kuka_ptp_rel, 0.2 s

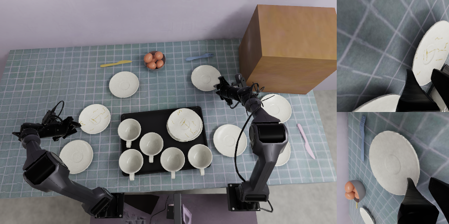R joints -3 114 -70 64 24 6, 489 -246 57, 57 30 -76, -68 -35 -65, 29. L joints 41 105 -71 -37 66 27, 329 439 53, 32 -46 -83, 47 -68 56, 34. Camera -7 5 1033, 37 0 -93, -5 -100 -2

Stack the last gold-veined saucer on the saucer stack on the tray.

R: GRIP(29.3)
L: PTP_REL {A1 -0.65, A2 0.81, A3 0.72, A4 -0.56, A5 -1.59, A6 0.51}
L: GRIP(34.6)
